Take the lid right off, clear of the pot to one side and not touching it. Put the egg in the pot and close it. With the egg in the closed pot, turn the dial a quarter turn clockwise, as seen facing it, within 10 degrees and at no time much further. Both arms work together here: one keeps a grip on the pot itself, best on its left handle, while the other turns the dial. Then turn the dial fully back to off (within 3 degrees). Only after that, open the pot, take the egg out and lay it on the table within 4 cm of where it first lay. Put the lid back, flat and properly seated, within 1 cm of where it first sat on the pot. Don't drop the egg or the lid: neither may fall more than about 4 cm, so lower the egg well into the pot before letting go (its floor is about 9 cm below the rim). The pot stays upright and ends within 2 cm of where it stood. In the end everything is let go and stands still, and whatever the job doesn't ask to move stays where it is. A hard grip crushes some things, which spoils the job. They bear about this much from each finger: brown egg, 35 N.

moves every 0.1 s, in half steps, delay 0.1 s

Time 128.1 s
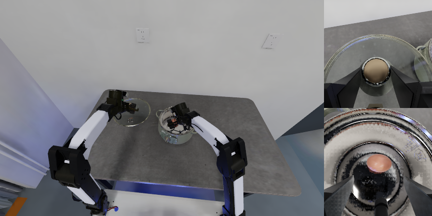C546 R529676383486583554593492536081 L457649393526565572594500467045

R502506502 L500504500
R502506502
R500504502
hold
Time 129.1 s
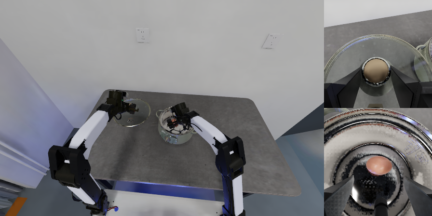C546 R528679386486583554593493536081 L457649393526565572594499467045

R492552539
R491536533
R495526527
R497512514502500500494
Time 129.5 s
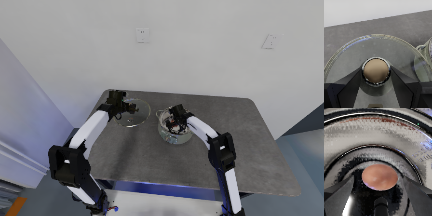C546 R526689392486583553593493536081 L457649393526565572594499467045

R501504506502500500494
R500500502500500500488
R500500502500500500488
R500500500500500500488
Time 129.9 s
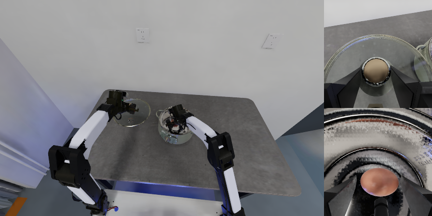C546 R526689393486583554593493536069 L457649393526565572594499467045

R502502498500500500488
R502502500500500500488
R500500502500500500488
R500498500500500500488
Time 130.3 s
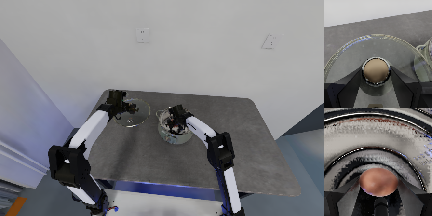C546 R526690393486583554593493536058 L457649393526565572594499467045

R500498500500500500494
R500498500500500500494
R501472494500500500494
R503446488500500500504
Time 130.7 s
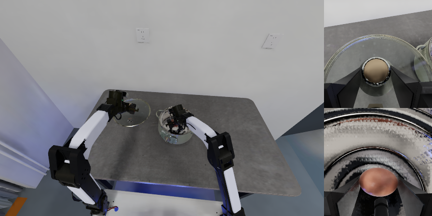C546 R526690393486583553593493536058 L457649393526565572594499467045

R504420483
R502406484
R501440486
R499478490
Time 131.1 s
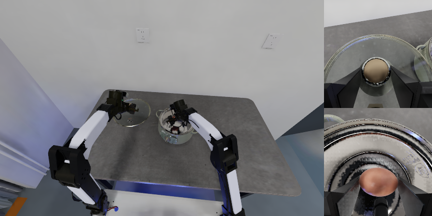C546 R527677391485583554593493536058 L457649393526565572594499467045

R499498494
hold
hold
hold
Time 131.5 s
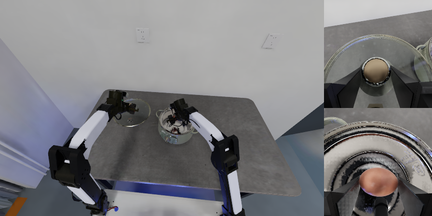C546 R527676390486583553593493537058 L457649393526565572594499467045

hold
hold
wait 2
R510480477 L526494497500504500504
R522464456498504502500 L552490495500508500500
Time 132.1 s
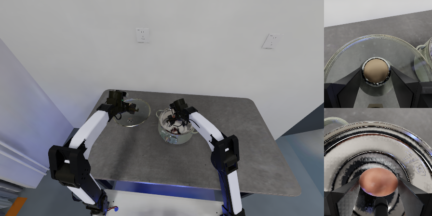C546 R527675389486584553593493537058 L457649393526565572594499466045

R524454455 L562486494500510500500
R523458451 L566484494500510500500
R527468445496504502500 L564486496500506502500
R530466441496506502500 L570488495498506502500
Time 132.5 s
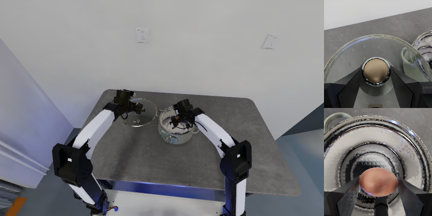C546 R532667380485584553593494536058 L469647392531565570591500459045

R520474460 L548492495
R522480456 L546494495498504500500
R525486443498504500500 L554494495500504502500
R526478435498506502500 L570492493500506502500
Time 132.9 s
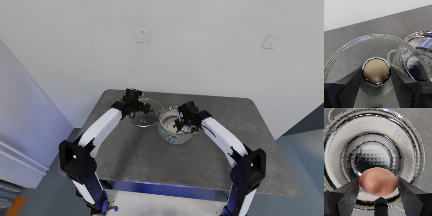C546 R536663369486584552594495534058 L481646391534565568589500455045

R518482456 L554492493
R518496454 L548496495500504500500
R520508442498504500500 L552500497500504502500
R523506431498506502500 L568502497500506502500
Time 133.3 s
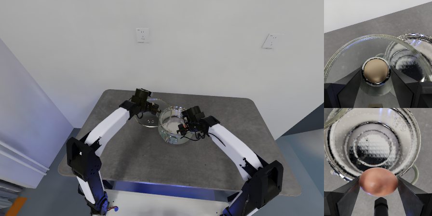C546 R540661358486585551594497533058 L493646390538565566587500450045

R516500458 L552500495
R512514463 L548504495500504500500
R512532455500504502500 L552508497500504502500
R513538444500506502500 L566512498500506502500
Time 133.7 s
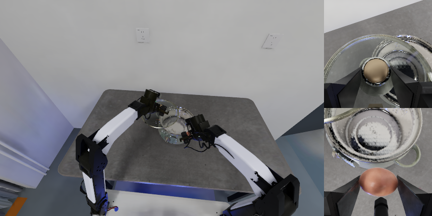C546 R543664347486586549595498531058 L504647389541566563584500446045

R507522467502506502500 L552506495
R505528471502506502500 L546508495500504500500
R507540465502506502500 L548512499502504502500
R510550455 L558520500502504502500
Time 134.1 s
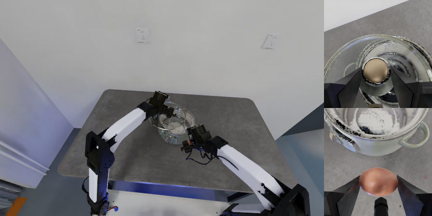C546 R544671338486586549596499529058 L516650388545566560581499441045

R506532475504504502500 L546514497
R504536483504506504500 L536506498502504500500
R502548482504506504500 L533502505502504500500
R504562476500506502500 L540508502502506500500
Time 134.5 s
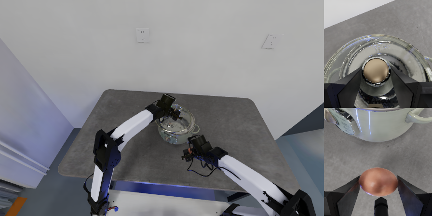C546 R546680331487587548596500528058 L525654387547566558578500438045

R503536490502506502500 L530510497
R500540504502506504500 L522516498500508502500
R497556510502508504500 L518518502502510502500
R499546508500506502500 L513514505504506502500
